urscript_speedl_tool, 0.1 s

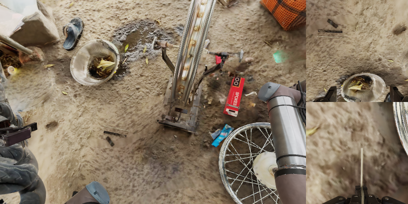R 585 813 219, 0 100 -1, -72 -1 -70, 5. L -442 424 68, 4 88 47, -99 -2 12, 87. Camera 845, -7 95 29, 100 8 0

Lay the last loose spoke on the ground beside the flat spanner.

speedl(in_tool([0.000, 0.000, 0.000, 0.00, 0.00, 0.00]), a=5) # right
rq_move(255) # right
speedl(in_tool([0.000, 0.000, 0.000, 0.00, 0.00, 0.00]), a=5) # left
rq_move(2) # left
